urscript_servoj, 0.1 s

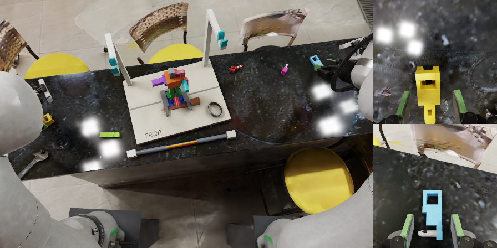R joints -12 35 -11 -115 99 142 -131, 636 -491 28, 64 32 -70, 44 -90 -1, 46. L joints -21 18 51 -145 -35 151 115, 370 549 40, 0 -4 -100, -80 -60 2, 52. Camera 75 5 917, 32 2 -95, 4 -100 -1
servoj([-0.2087, 0.6166, -0.1967, -2.0026, 1.7253, 2.4754, -2.2950]) # right
rq_move(117) # right
servoj([-0.3744, 0.3173, 0.8893, -2.5354, -0.6175, 2.6438, 2.0079]) # left
rq_move(101) # left

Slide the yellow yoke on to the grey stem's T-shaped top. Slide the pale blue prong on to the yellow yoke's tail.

servoj([-0.1972, 0.6421, -0.1920, -1.9760, 1.7336, 2.5016, -2.2919]) # right
rq_move(118) # right
servoj([-0.3383, 0.3655, 0.8376, -2.5269, -0.6669, 2.6910, 2.0465]) # left
